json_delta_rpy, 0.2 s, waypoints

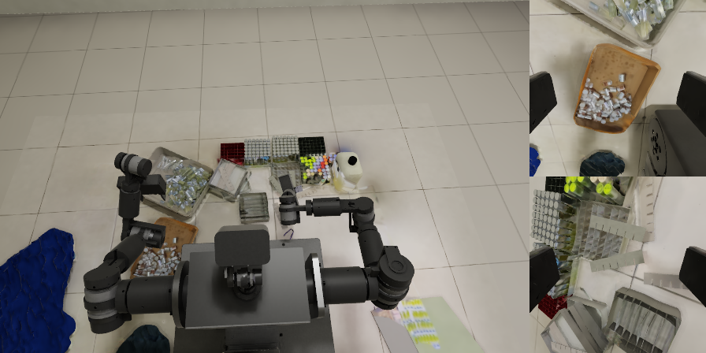R 476 -188 217, 51 -16 -85, -85 -26 -46, 86. L 418 405 323, 0 -1 -100, 1 -100 1, 86. Camera -100 -36 1480, 46 -2 -89, -5 -100 0

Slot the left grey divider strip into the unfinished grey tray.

{"right": {"position": {"x": 5.6, "y": 8.8, "z": -14.3}, "rotation": {"roll": 3.6, "pitch": -2.9, "yaw": -4.6}}, "left": {"position": {"x": 0.0, "y": 0.3, "z": -0.2}, "rotation": {"roll": 0.1, "pitch": 0.0, "yaw": 0.0}}}
